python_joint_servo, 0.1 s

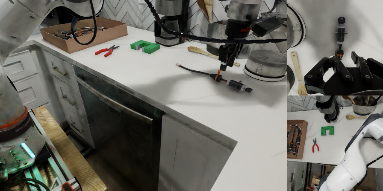R joints -9 50 -35 -55 28 99 -127, 679 -349 82, 0 1 -100, -100 2 0, 42. Camera 37 -607 392, 54 61 -58, 75 -67 -2
arm.servo_j([-0.163, 0.868, -0.604, -0.965, 0.485, 1.727, -2.218])
arm.gripper.move(0.042)

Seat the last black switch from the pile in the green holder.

arm.servo_j([-0.169, 0.885, -0.610, -0.948, 0.493, 1.729, -2.228])
